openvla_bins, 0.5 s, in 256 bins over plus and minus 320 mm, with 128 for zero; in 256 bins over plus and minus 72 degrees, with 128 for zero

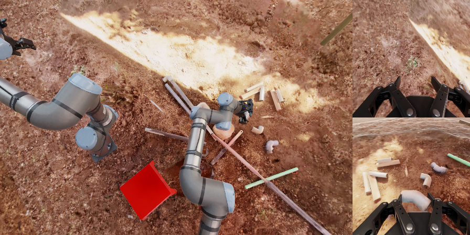R 450 -10 1285, 64 28 71, -8 95 -31, 73. L -772 -345 1050, 8 -5 100, 95 -31 -9, 88. Camera 1320, 0 -31 -95

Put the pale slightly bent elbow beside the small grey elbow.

132 133 142 128 128 128 97 128 128 128 128 128 128 255
